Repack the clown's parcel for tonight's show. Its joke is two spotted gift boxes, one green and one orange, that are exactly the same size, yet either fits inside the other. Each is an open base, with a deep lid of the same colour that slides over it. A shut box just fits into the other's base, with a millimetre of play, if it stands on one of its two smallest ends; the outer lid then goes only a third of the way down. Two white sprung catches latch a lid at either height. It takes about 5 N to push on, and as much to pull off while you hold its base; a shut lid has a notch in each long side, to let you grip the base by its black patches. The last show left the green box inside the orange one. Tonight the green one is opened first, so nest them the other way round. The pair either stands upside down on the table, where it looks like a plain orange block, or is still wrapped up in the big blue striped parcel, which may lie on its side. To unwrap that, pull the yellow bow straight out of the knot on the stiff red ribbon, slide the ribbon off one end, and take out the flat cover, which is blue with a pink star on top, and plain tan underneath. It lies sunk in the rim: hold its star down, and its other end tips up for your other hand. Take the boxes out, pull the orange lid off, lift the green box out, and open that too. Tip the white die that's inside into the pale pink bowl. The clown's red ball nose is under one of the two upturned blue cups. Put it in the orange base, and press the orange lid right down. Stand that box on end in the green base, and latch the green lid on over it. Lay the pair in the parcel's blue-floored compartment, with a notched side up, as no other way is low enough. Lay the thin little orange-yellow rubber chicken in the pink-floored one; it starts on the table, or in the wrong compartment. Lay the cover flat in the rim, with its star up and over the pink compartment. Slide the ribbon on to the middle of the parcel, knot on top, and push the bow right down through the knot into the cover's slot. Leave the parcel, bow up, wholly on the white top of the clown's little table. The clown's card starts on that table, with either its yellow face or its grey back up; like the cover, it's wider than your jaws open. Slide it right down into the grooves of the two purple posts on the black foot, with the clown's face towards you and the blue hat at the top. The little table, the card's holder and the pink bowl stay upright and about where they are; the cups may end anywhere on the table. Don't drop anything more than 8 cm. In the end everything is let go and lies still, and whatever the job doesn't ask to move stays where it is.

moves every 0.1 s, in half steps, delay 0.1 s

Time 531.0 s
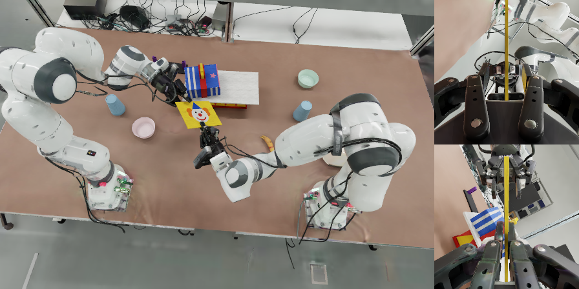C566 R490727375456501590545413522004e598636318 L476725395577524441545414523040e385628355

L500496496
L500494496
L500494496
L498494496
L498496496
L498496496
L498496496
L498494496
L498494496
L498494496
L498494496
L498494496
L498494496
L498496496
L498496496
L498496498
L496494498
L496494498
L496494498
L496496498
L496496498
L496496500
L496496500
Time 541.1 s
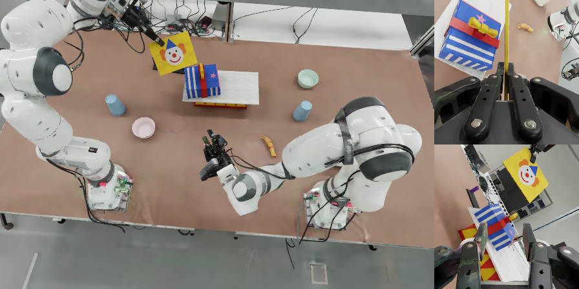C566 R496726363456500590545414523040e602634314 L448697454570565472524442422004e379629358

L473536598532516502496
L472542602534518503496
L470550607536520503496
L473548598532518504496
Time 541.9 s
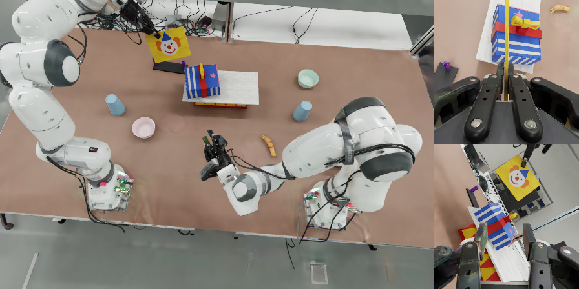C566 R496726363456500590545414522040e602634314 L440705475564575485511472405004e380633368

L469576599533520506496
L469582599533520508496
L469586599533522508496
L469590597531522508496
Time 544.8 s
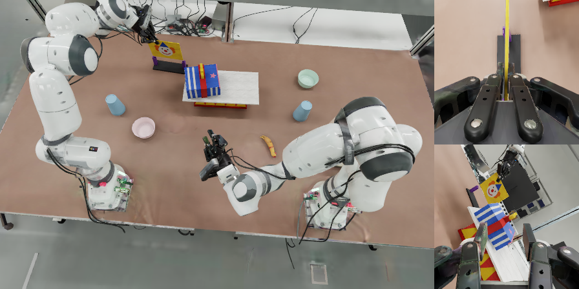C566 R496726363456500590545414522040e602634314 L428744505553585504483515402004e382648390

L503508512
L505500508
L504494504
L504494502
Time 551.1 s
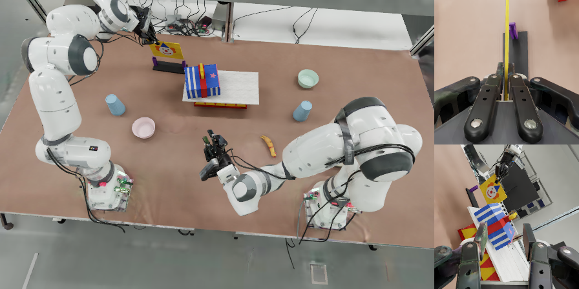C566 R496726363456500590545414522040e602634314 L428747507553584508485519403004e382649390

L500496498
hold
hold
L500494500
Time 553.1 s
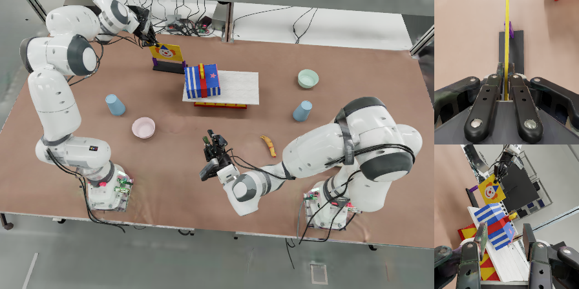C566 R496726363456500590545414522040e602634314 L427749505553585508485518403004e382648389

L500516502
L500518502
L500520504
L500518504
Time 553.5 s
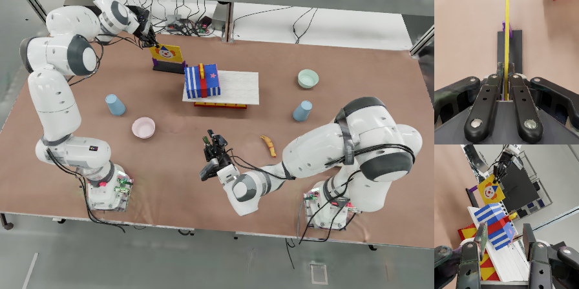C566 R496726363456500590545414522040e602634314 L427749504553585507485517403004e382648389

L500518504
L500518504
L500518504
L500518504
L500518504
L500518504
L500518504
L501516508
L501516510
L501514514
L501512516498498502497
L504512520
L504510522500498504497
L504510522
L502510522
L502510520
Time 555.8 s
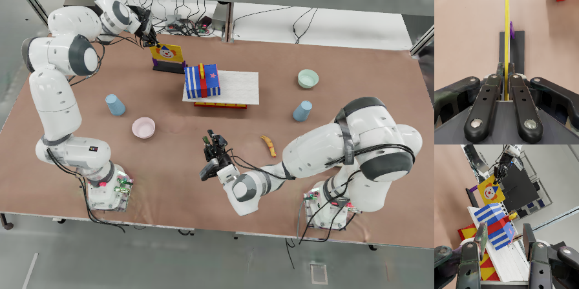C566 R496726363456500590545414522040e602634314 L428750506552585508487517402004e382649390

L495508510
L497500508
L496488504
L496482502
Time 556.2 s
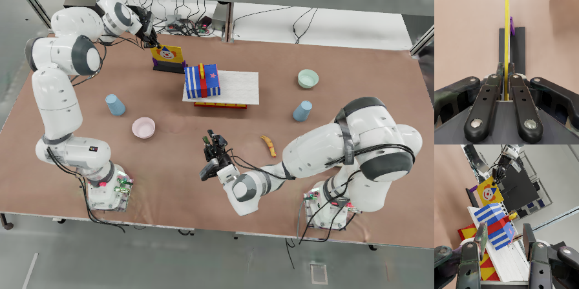C566 R496726363456500590545414522040e602634314 L428753507552585507486517402004e383651392

L498480500
L498480500
L498484498
L500488496502502500496
L500492494504502498496
L501496492
L502500494502500498497
L502504498500500498497
L502506500496502498497
L504510504
L504512506492502499497
L505514510490500499496
L505518512488500501496
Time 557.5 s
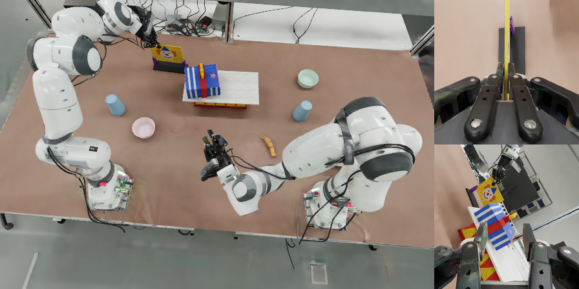C566 R496726363456500590545414522040e602634314 L428754508552585506486515402004e383652393

L505520512488502501496
L505522514488502501496
L500500500500500500496
L500500500500500500496
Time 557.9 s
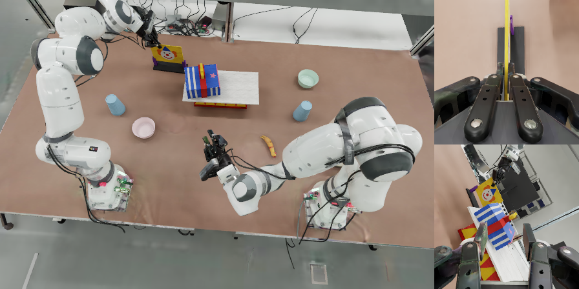C566 R496726363456500590545414522040e602634314 L429755509551586502487511401004e383655396

L500496496
L500494496
L500494496
L500494496
L500494496
L500494496
L500494496
L500494496
L500494496
L500494496
L500496496
L500496496
L498500496
L498506496498500500496
L498512498
L498516498
L498522498496500500496
L498528498
L498534500494500500496
L498538500492500501496
L498544500492502501496
L498550500490502501496
L498554502490502501496
L498560502488502501496
L498566502488502501496
L498570502486502503496
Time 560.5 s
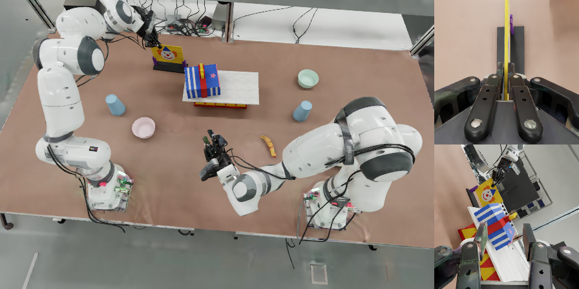C566 R496726363456500590545414522040e602634314 L429756510551586502487510401004e383656397

L498572502486502503496
L498576502486502503496
L498568500488502501496
L498562498490502501496
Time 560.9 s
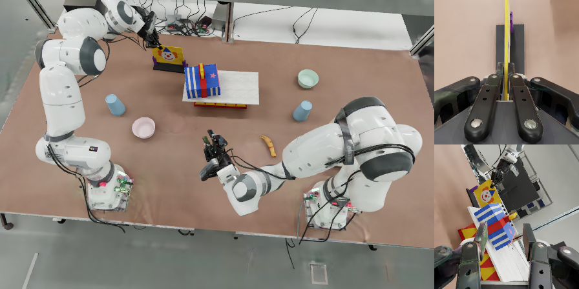C566 R496726363456500590545414522040e602634314 L429759510551586500487508401004e383658399

L498550496490502501496
L500500500500500500496
L500500500
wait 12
L500492500
L500482500
L500472500
L500464500
L500454500
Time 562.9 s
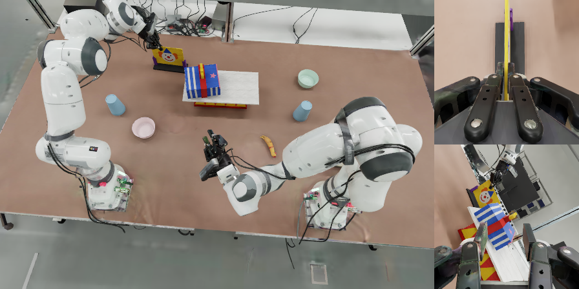C566 R496726363456500590545414522040e602634314 L429761511550586500486508401004e384660400

L498446500
L498440498
L498436496
L498436494
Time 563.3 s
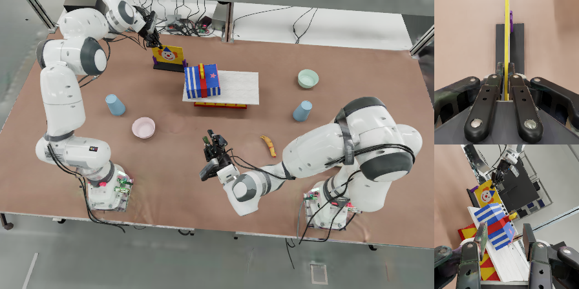C566 R496726363456500590545414522040e602634314 L429758512550587501487509401004e384659399

L499436492
L499436490494502496496
L501434488494502496496
L499434488494502496496
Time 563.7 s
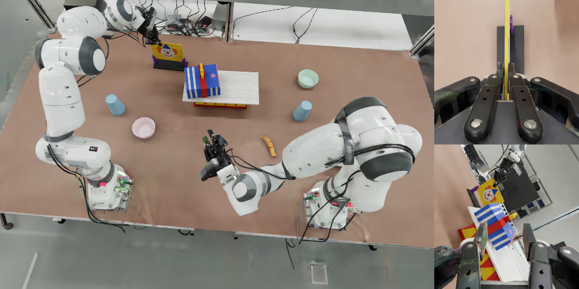C566 R496726363456500590545414522040e602634314 L429753512549587502487510401004e383657398

L497438486494502496496
L495444484496502496496
L495450482498502496497
L492464477500502496497
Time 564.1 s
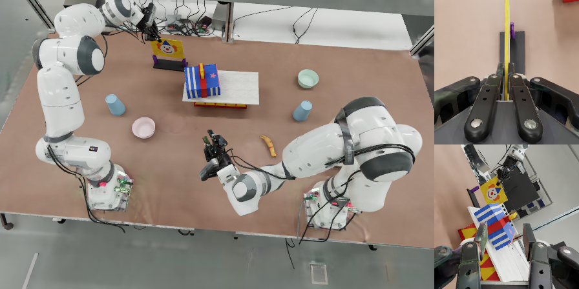C566 R496726363456500590545414522040e602634314 L430748513550587503487511401004e383656396

L492476471504502494497
L492486469506502494497
L491492467510502493497
L495492464511502491497
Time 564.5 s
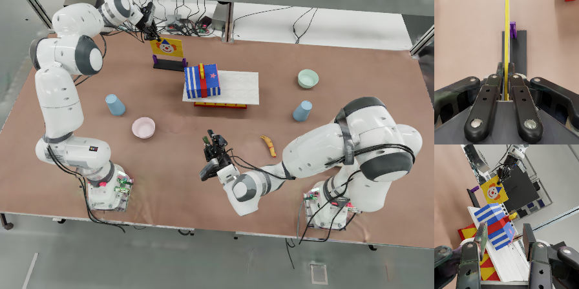C566 R496726363456500590545414522040e602634314 L429747513549587506488514402004e383653395

L497488464509502489497
L497482466505504490497
L498478470501504490497
L498476474499504490497
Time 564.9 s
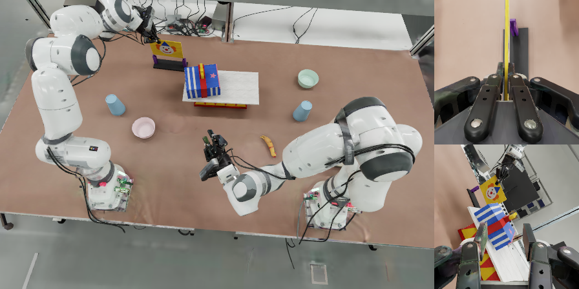C566 R496726363456500590545414522040e602634314 L428749511550586511488519403004e383651392

L500476480499502490497
L503476482499502490497
L505476484499502490497
L505476484499502490497
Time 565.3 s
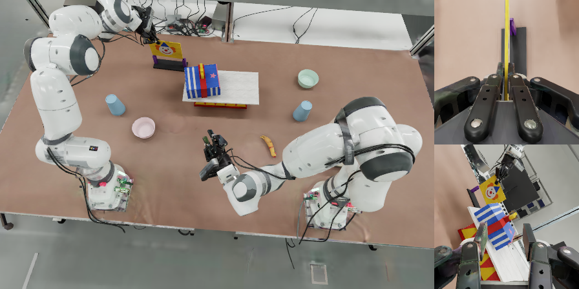C566 R496726363456500590545414522040e602634314 L428749510550586511488519403004e382650391

L503474484499502490497
L503474484499502490497
L503474484499502490497
L503474484499502490497
L503476484499502490497
L501478484499504492497
L499484484
L501490488
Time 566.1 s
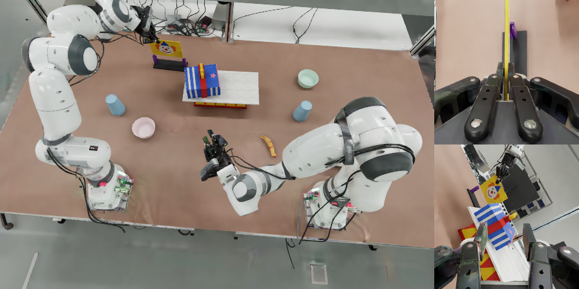C566 R496726363456500590545414522040e602634314 L428747510552585512488521403004e382649391

L503492488
L503494490
L503492490
L503492490
L503492492
L503492492
L503492492
L503492492
L503492492
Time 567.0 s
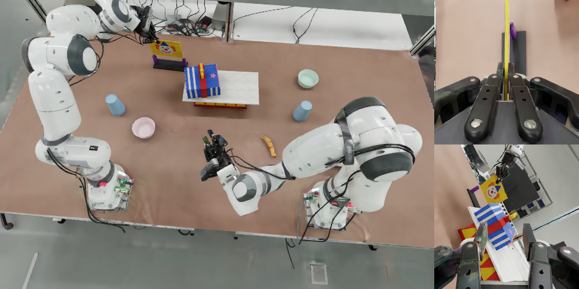C566 R496726363456500590545414522040e602634314 L428747509552584511488521403004e381648390

L501492492
L500494496
L500496498
hold
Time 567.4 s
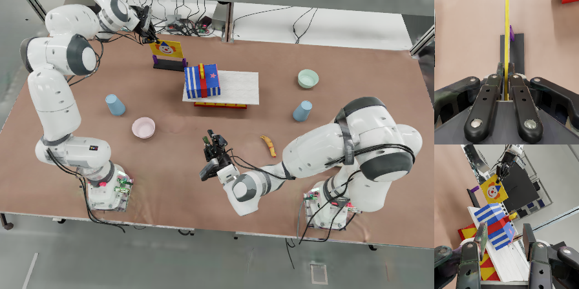C566 R496726363456500590545414522040e602634314 L428746508553584510487520403004e381648390

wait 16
L498504506
L499506510498500500497
L497510514496500498497
L498514520
L498518524496500498497
L500524526
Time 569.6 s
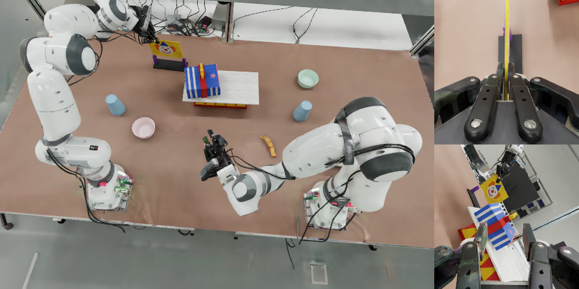C566 R496726363456500590545414522040e602634314 L428745508554584509487519403004e381648390

L502530524496500498497
L504532522
L504530520
L503530518496500500497
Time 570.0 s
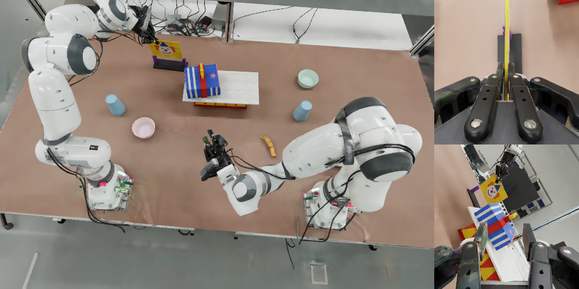C566 R496726363456500590545414522040e602634314 L427747508555583507487517402004e380650391

L503528516
L503528516
L503524518
L503520518
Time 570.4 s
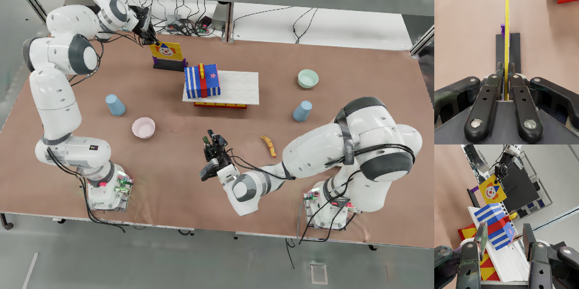C566 R496726363456500590545414522040e602634314 L427749508555583506486516402004e381651392

L503518518
L503516518
L503516518
L503516518
L503516518
L503516516
L501514514
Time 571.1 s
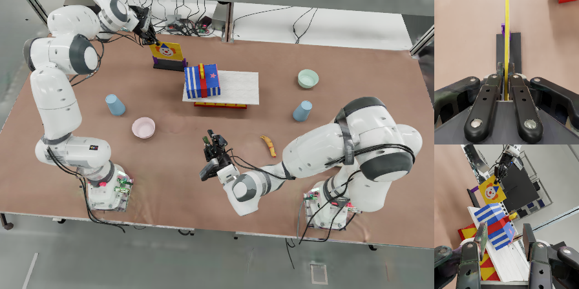C566 R496726363456500590545414522040e602634314 L428749509555583506486516402004e381651393

L501514510
L499514508
L498514506
L498514504
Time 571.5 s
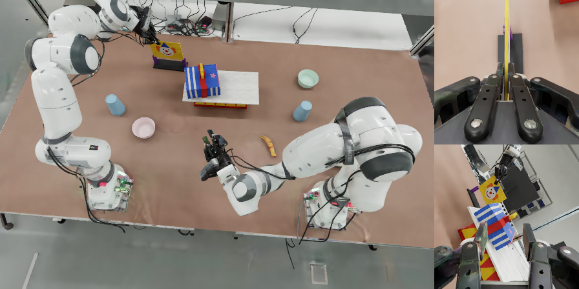C566 R496726363456500590545414522040e602634314 L428749510556583506486516402004e381652394

L498514504
L498514502
L498514502
L498512502
L498508502
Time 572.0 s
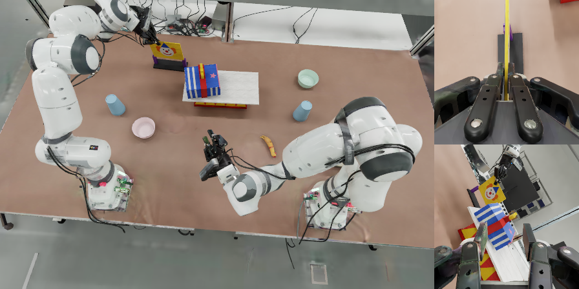C566 R496726363456500590545414522040e602634314 L428750510556583505486516402004e381653394

L498508502
L498508506
L499506508500496502497
L501506512502496504497
L501504516502496504497
L501504518504496504497
L504502520504496504497
L503502518504496504497
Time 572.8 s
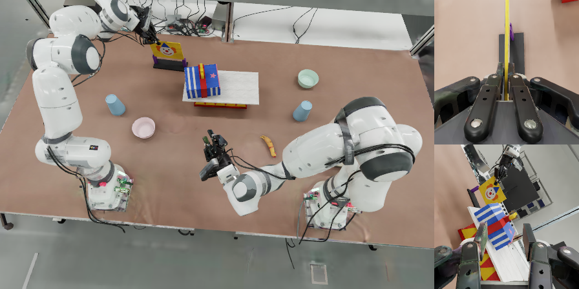C566 R496726363456500590545414522040e602634314 L428750511556583506486516402004e381653395

L503502516504496504497
L503502514504496504497
L503504512504496504497
L503504512502496504497
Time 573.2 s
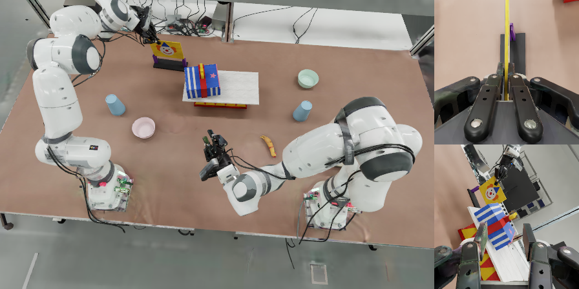C566 R496726363456500590545414522040e602634314 L428750511556583506486517402004e381654395

L503504510502496504497
L503504510502496504497
L503504510502496504497
L502506506
L502510502502500504497
L500512498
L500514494500504504497
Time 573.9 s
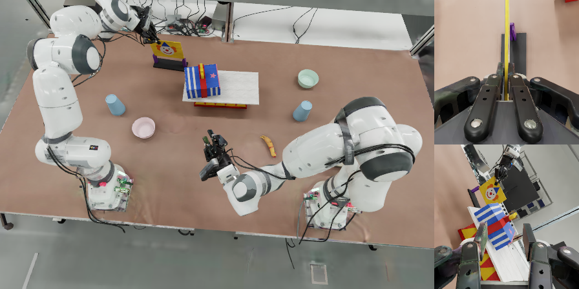C566 R496726363456500590545414522040e602634314 L428750512556583507487517402004e381654395

L502518494498504504497
L502522496496504504497
L502524498492504505497
L502528502490504505497
L502530504488504505497
L502532506486504505497
L502536506486502507496
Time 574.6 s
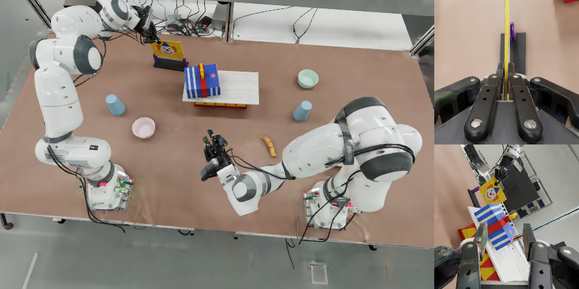C566 R496726363456500590545414522040e602634314 L428751513556583504485515402004e381656397

L503534508486502507497
L501526510486500507497
L501520510486500507497
L499520510486500507497
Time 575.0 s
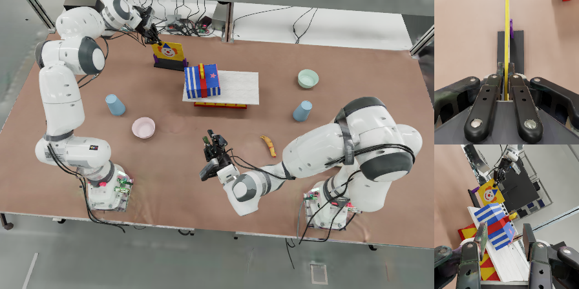C566 R496726363456500590545414522040e602634314 L429755514555583499484510402004e381662401

L499518512486500507497
L499516508488500507497
L498516504488500507497
L498514496492502507497
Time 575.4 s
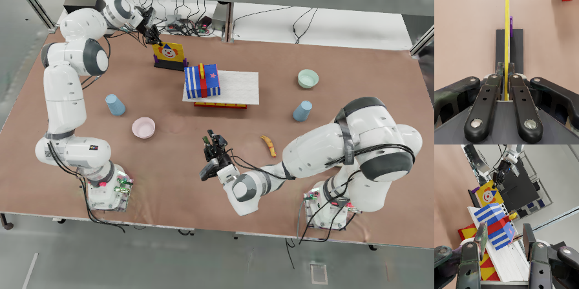C566 R496726363456500590545414522040e602634314 L430757516555583495484505401004e381667404

L497512488494502506497
L497508484495502508497
L496506480497502508497
L496506474497504508497
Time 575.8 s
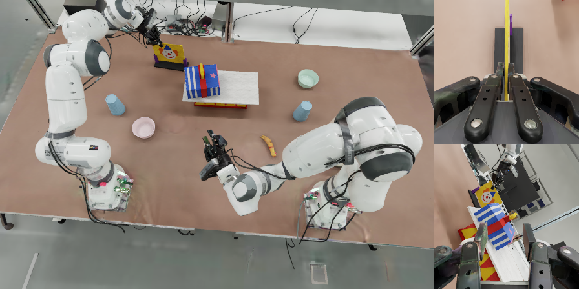C566 R496726363456500590545414522040e602634314 L430759516555583494484503401004e381669405

L496508472497504508497
L498512468496504506497
L497514462496504506497
L497514462496504506497
L495518466498504506497
L496518470498504506496
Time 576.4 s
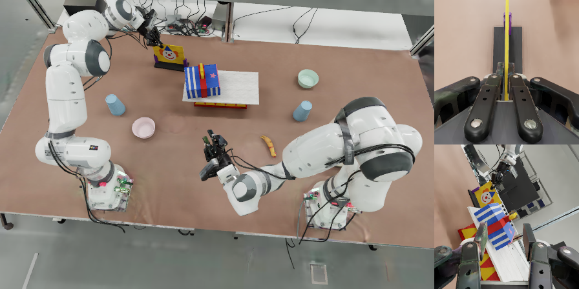C566 R496726363456500590545414522040e602634314 L430761515555583493484502401004e381669405

L496518472498504506496
L494518476498504506496
L494522478498504506497
L495522480500504506496
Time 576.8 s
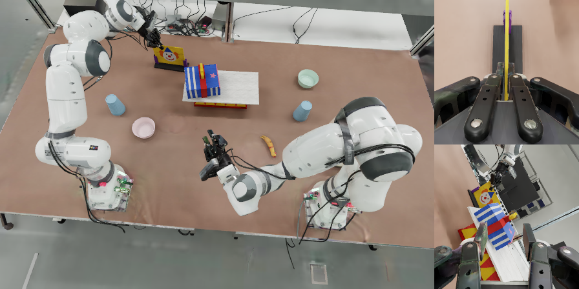C566 R496726363456500590545414522040e602634314 L430762514555583492484502401004e382669405

L495520480500504506496
L495516482500504506497
L495510482500504506496
L495508482500504506496
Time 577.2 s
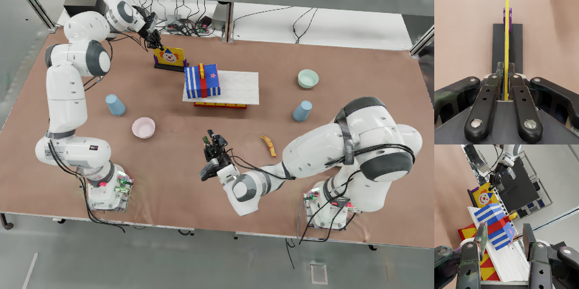C566 R496726363456500590545414522040e602634314 L430764514554584492484502401004e382670406

L495508482500504506496
L495508482500504506496
L495508482500504506496
L495506482500504506496
L493506483
L493506484
L491504485
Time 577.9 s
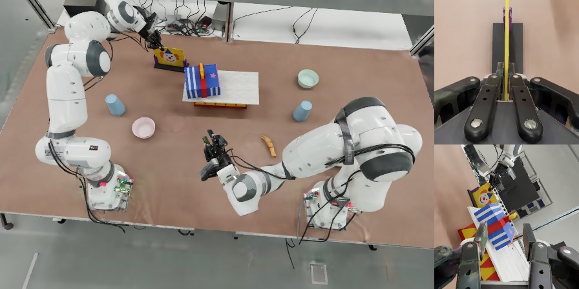C566 R496726363456500590545414522040e602634314 L430764513553584492483502402004e382669405

L491504485
L491504485
L491504485498500502526
L491504485498500502527
L491504485498500502527
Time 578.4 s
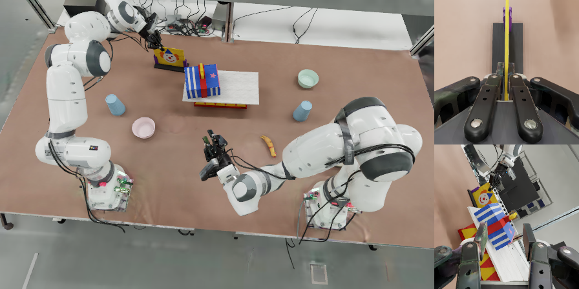C566 R496726363456500590545414522040e602634314 L431765513553584492483502402009e382669405

L491498491500500502515
L492492497
L492488499
L492486499
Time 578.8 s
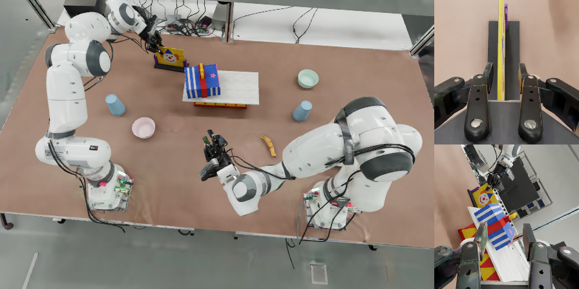C566 R496726363456500590545414522040e602634314 L430766512553584491482501402030e382669405

L492488499
L492488499
L492488499
L492488499
L492488499
L494490498
L496492496
L486476499
L474460502
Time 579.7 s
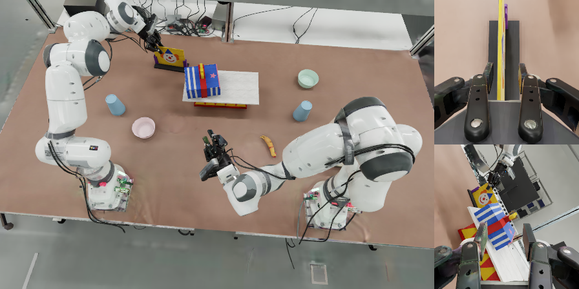C566 R496726363456500590545414522040e602634314 L429765512552585492483501402030e382667404

L474434496502506502500
L479412486502510504500
L515396459509522507500
L547388436515532511500
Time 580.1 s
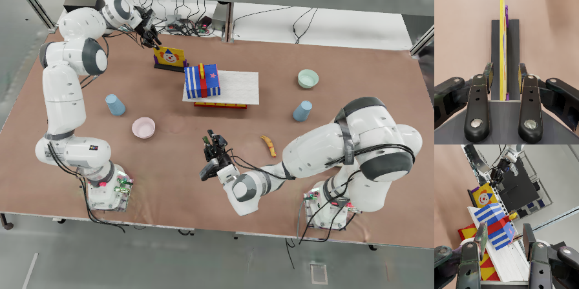C566 R496726363456500590545414522040e602634314 L426756512550586493480504402030e382663402

L576390414519540515500
L593392401521544516500
L595402399521546518500
L591412403523546518500
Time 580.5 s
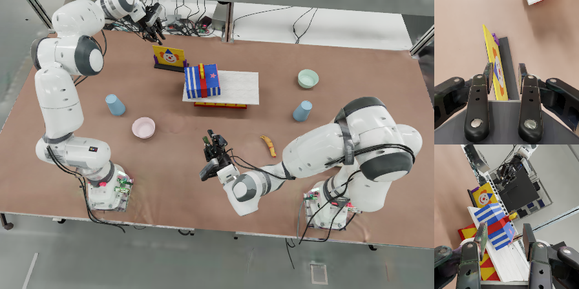C566 R496726363456500590545414522040e602634314 L436739502542590493461511409030e385651392

L580432416519542517500
L569448429517540515500
L560462441515534513500
L558468447515534513500
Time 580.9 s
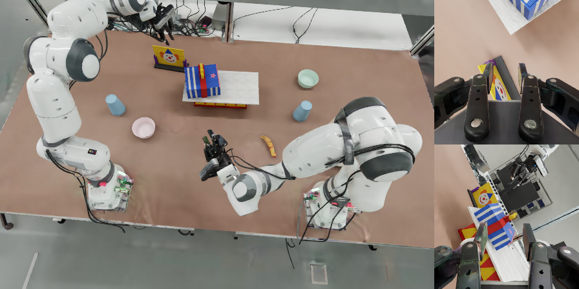C566 R496726363456500590545414522040e602634314 L449727489532594494440515421030e389642381

L562468447513534513500
L560470451513532511500
L564470447511534511500
L564472445511534513500
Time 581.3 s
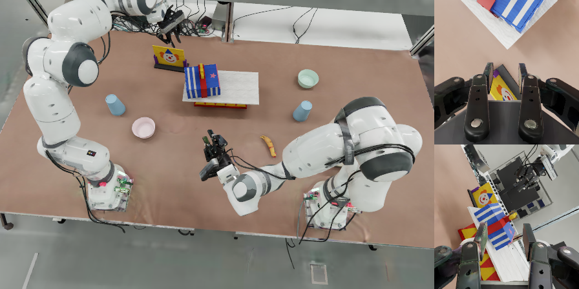C566 R496726363456500590545414522040e602634314 L458723481525597496426516434030e392639376

L558474449509532513500
L562478445507534514500
L564482441507536514500
L556486448505532514500
